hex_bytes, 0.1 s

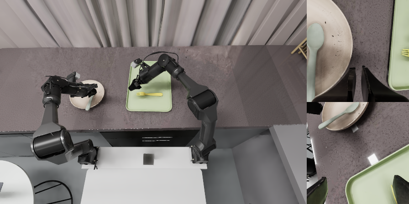R -94 706 499, -72 69 -9, 36 49 80, 79. L -304 717 455, 39 83 39, 89 -46 8, 7. Camera 829, 1 87 49, 100 -1 0

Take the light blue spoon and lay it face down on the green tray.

8008008008008008003327E078C7F48AE7C085BB80
